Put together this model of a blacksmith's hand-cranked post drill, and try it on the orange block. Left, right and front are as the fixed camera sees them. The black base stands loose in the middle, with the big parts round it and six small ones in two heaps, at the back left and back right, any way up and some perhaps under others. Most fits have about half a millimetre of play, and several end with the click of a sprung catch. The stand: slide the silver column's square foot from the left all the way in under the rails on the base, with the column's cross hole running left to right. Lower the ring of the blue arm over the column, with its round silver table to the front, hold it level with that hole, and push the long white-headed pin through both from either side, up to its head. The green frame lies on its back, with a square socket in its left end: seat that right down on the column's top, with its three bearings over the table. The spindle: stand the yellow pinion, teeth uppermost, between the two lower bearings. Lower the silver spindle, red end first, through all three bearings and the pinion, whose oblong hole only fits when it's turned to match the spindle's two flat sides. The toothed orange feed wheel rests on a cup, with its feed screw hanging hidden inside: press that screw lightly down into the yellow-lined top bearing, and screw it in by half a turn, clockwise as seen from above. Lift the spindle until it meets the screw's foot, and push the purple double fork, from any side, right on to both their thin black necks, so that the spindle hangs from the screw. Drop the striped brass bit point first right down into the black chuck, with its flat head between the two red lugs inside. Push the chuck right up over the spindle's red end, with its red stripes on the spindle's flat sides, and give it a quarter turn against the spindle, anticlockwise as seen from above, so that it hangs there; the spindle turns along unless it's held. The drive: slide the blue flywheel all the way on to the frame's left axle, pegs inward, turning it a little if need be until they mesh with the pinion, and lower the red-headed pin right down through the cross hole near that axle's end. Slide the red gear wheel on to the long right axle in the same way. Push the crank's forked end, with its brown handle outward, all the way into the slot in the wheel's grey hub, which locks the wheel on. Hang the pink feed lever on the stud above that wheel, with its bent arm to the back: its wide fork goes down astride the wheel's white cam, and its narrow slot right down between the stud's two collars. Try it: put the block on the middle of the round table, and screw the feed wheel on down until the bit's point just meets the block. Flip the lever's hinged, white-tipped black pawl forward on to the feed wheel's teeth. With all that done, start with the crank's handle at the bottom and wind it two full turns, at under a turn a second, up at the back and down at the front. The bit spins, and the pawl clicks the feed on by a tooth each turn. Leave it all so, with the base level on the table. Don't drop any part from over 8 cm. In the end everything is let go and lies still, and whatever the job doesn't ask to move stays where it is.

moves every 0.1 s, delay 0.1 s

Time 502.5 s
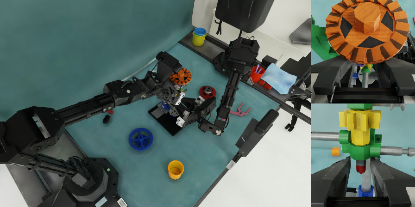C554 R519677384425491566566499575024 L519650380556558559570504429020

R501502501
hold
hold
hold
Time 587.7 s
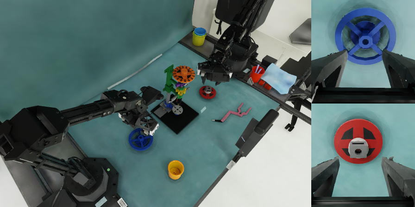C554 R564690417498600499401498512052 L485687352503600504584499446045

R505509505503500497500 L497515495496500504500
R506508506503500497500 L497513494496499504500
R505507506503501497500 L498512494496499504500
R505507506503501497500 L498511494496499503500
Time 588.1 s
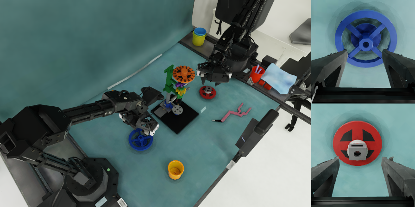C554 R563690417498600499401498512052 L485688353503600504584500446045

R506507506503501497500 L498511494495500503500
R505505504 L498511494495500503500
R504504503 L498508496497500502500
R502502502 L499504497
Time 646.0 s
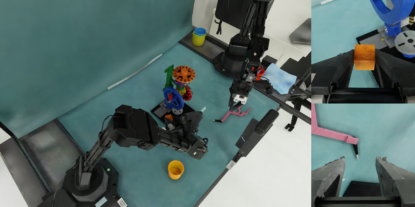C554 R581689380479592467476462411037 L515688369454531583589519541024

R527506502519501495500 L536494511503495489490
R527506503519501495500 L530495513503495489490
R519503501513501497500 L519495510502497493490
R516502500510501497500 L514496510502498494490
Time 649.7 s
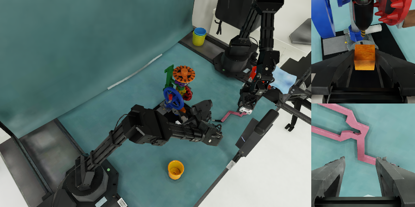C554 R593698386487599505468500405037 L528689379454535582588502548024

L494506509
L492506511
L491506512
L492505509
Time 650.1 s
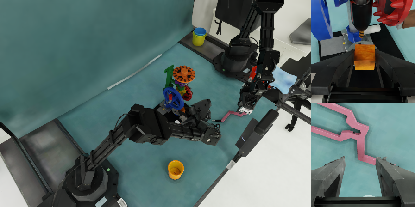C554 R593698386487599505468500405037 L527690381455535582588501548024

L493505508
L493505509
L493506510
L493505509
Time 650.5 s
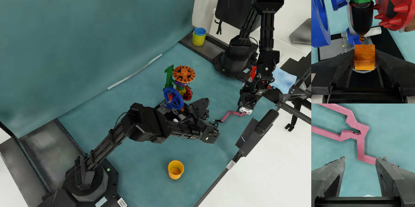C554 R593698386487599505468500405037 L526690383455535582588501548024

L494504507
L495505504
L496504504
L496504504
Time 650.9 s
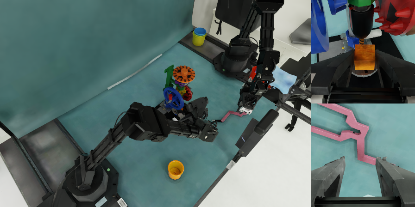C554 R593698386487599505468500405037 L525690384455535582588501548024

L496505503
L496504503
L498503501
L499504501
L499503500
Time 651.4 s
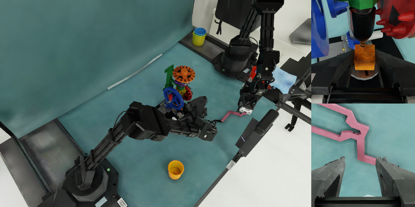C554 R593698386487599505468500405037 L524691385454536582587501549024

L499503500
L500502500
L500502499
hold
hold
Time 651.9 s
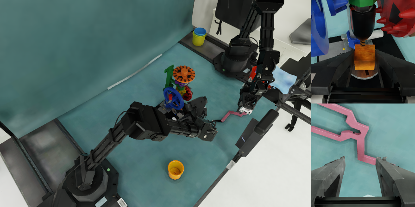C554 R593698386487599505468500405037 L524691385454535581587502549024

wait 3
R499503499
R497505498
R496506499499500500500
R495506499
R494508501
R496509504
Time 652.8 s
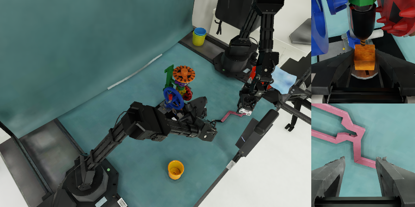C554 R592700385487599503468498405037 L524691385454535581587502549024

R497510505
R497511506
R497510506
R497510506
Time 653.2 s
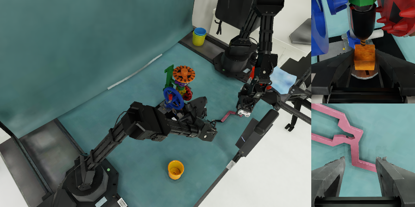C554 R592702385487599502468498405037 L524691385454535581587502549024

R497510506
R497509506
R497510507
R496511507
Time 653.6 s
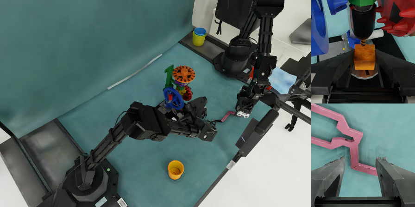C554 R591704385487599502468498405037 L524691385454535581587502549024

R497510507
R497510508
R498510507503501500500
R500509508
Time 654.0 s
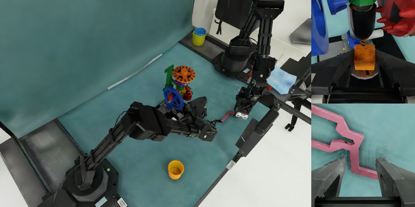C554 R591707385487599503469499405037 L524691385454535581587502549024

R501507508
R501505507
R501504506
R500503506
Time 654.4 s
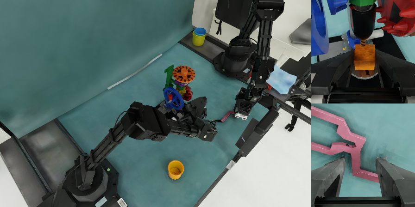C554 R591708385487599504468499405037 L524691385454535581587502549024

R500503506
R500503506
R500503506
R500503505
R500502503
hold
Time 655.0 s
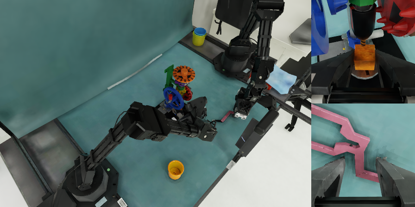C554 R591708387487599505468500405037 L524691385454535581587502549024

R500500500
hold
R500499501
R500498500
R500497500
R500496499
R500496498
R500497498
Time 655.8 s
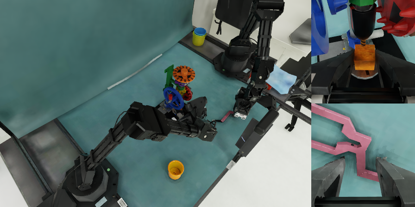C554 R591708387487599506468501405037 L524691385454535581587502549024

R500496497499500500463
R500496497499500500463
R500496497499500500477
R501497497498500500491
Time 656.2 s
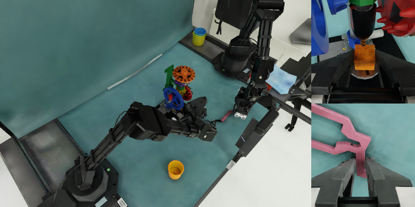C554 R591708388487599506468502405010 L524691385454535581587502549024

R501497496498500500491
R500497497498500500491
R500499498
R500499498
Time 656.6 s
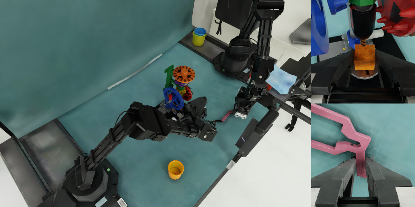C554 R591708387487599505467501405010 L524691385454535581587502549024

hold
hold
R501486496 L500500500500500500517
R500472493499498500491 L501500500500500500517
R495467495494496501491 L500500500500500500513
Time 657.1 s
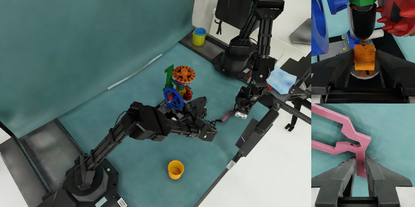C554 R591704386487599504468500405010 L524691385454535581587502549038

R489471500491493503491
R485473501487492503491 L509492490500501499500
R482474501485492503491 L516485480500500498500
R482473500483493504491 L520480472499501497500
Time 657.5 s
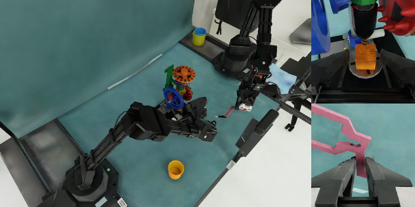C554 R588693384485598489477486404010 L524691384453535581587502549040

R484473499483493504491 L520478469499502496500
R484475500483494504491 L512474468495501495500
R483475500482495505491 L504469468493500493500
R481477500482496506491 L498462470490500491500
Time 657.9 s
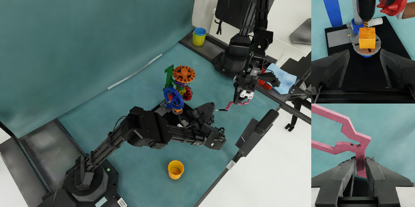C554 R582680382481590462488459409010 L529685371455541580588502548040

R481478500482497506491 L494459471488500489500
R480478501482498507491 L489457479487498488500
R479479502482499507491 L485456485487496488500
R479480503483501508490 L488455490488496487500
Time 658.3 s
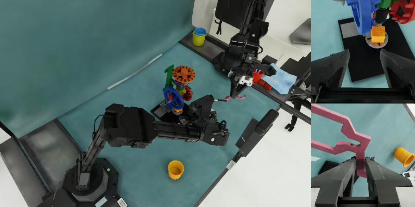C554 R576669381475576440498438422010 L527672363460557572587499549040

R478482504483502508491 L490454494488496486500
R477482504483503509491 L490454498489495486500
R474483506483505510491 L490453500489494487500
R474485507485506509491 L489453502489494487500
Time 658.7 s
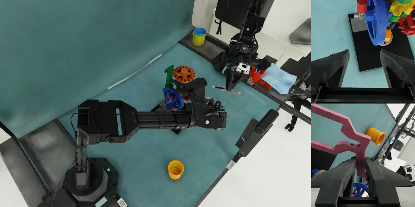C554 R568659382465557425506422438010 L523658360465572560584495555040

R475487508486507509491 L490454504488493487500
R482494506490505506491 L493465505492495490500
R482496507491506506491 L494466507492495490500
R479494509490507508491 L495463508490494488500
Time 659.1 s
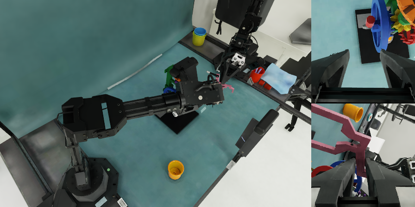C554 R561653384456540420512414451010 L520647361469582548579494561040

R475495511490509508491 L495462512489493488500
R474498511491510507491 L495465516489493488500
R474499512492510508491 L498469518489493488500
R474501514493511508491 L501472519489493488500
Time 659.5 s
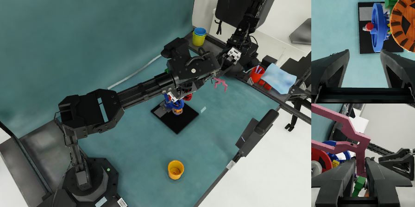C554 R554647388444522420519410462010 L518635365477591534573493568040

R470499517493513509491 L503476522488493488500
R468500519493514509491 L506479525488494487500
R465502521494516509491 L509485528489493487500
R466504521495516508491 L510490527490493487500
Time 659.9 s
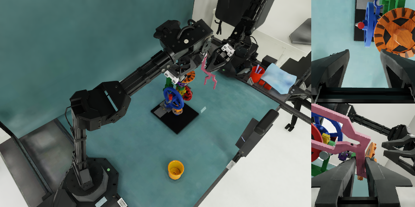C554 R544643394430505428526409468010 L519628373487597518565495576040

R476506515497512505491 L508495520494495491500
R479506511498510503491 L507498516496497492500
R480506507499508503491 L509501512496498493500
R479504505499508503491 L509502513497497493500
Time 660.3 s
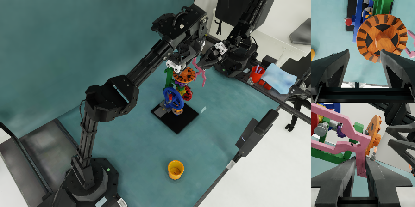C554 R537642398422497437528409469010 L522628379495599510561495579040

R481502504499507503491 L506501513497497494500
R485500502499505502491 L505500510498498495500
R488502498 L504502508499498497500
R489504495 L504503506499498497500
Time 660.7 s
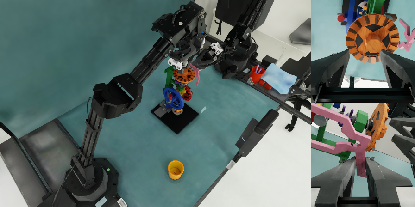C554 R533642399419493442530410469010 L523630382498600507558496581040

R490506494 L503504506499498497500
R490506494 L503504508499498497500
R490506494500501499491 L502506508
R492506495 L502504507
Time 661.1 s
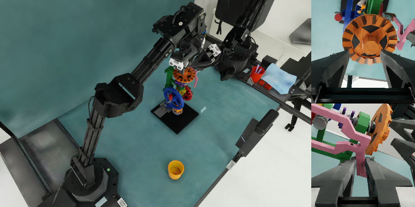C554 R530642397419493442529410469010 L524632383499600505557496582040

R494505498 L502502505
R495504499 L501501503
R495504499 L501500503
R495504499 L500500503
R495504499 L501500503
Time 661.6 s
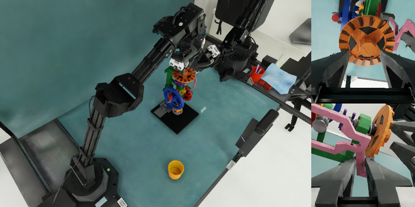C554 R530643397418494442529409469010 L524632383500600505557496582040

R497503500 L500500502
R498502500 L500499502
hold
hold
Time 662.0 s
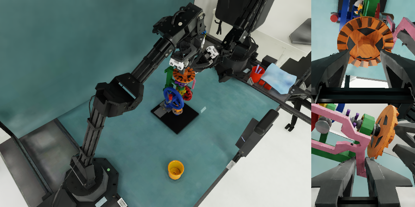C554 R529644397418494443528409469010 L524632384500600505557496582040

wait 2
R498501498
R496503497
R495503496
R495504497
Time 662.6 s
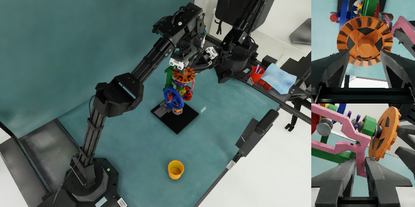C554 R528644396418494443528409469010 L525632384501600505557495582040

R495504496
R495504496
R497503498
hold
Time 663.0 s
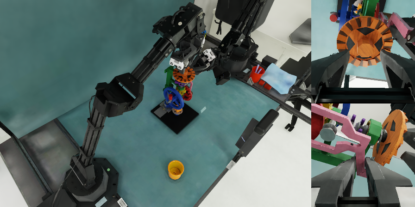C554 R526646395418494443528409469010 L525632384501600505557495582040

hold
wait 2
R500502501
R501504502
R501508503
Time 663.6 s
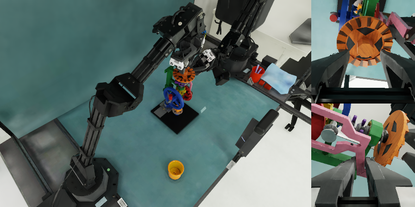C554 R526646395418493443529409469010 L525632384501600505557495582040

R502508503
R502511503
R503513503
R504515503
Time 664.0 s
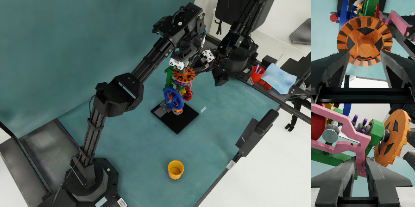C554 R525647395418492443529409470010 L525632384501600505557495582040

R504514503
R503514503
R503514503
R502514504
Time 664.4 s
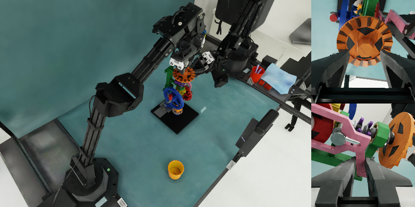C554 R526649395418492443530409471010 L525632384501600505557495582040

R503515503
R503515504
R502514504
R503514503
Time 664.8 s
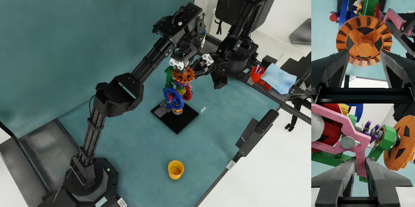C554 R526652395418492443530409470010 L525632384501600505557495582040

R502515504
R503515503502500497491
R502511502502500498491
R500506500
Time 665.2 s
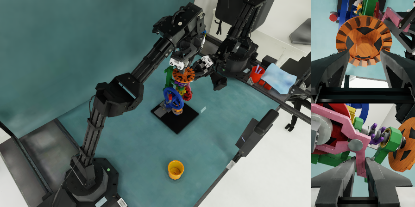C554 R525653395418492443529409471010 L525632384501600505557495582040

R501505500
R501505500
R501505500
R501505500
R500505501
R501505500
R501505501
R501504500
R501502500500500499516
R500499500500500500516
R500499500500500500512
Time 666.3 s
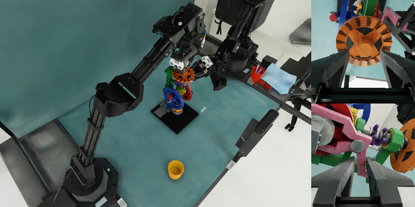C554 R525654395418493443529409470023 L525632384501600505557495582040

R500498500
R512500507
R524500514
R533499521499499500500
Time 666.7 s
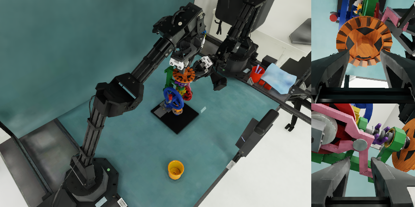C554 R527655397417493444528409470025 L525632384501600505557495582040

R536499523498497499500
R522491523493495496475
R509485521489493493475
R493477516488493492488
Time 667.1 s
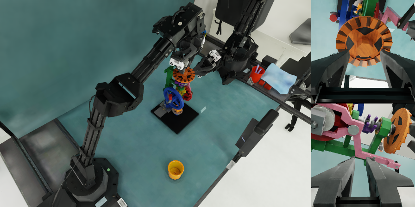C554 R535651403421492440525405480000 L525632384501600505557495582040

R484471510489493492500
R479468505492493493500
R477468503496494494500
R478471503499496495500
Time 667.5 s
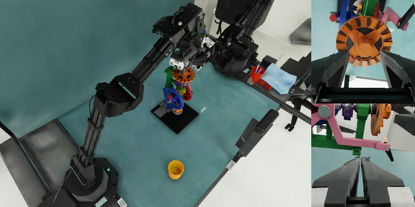C554 R528642406425494435514401493000 L525632384501600505557495582040

R480474502501497495500
R485481500502497497500
R489488500502498498500
R492492500501499498500
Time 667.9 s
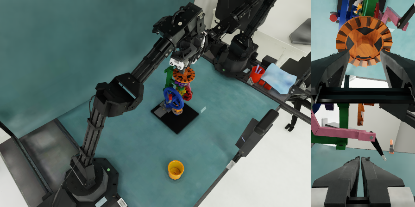C554 R522637407427500432508401492000 L525632384501600505557495582040

R495494500
R497495500
R498497501
R498497501
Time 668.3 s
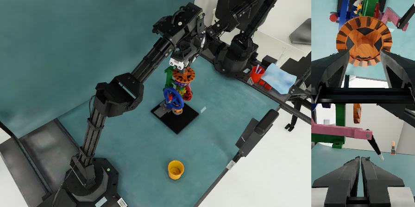C554 R521636407427501432507401491000 L525632384501600505557495582040

R499496501
R499497500
R499498500
hold
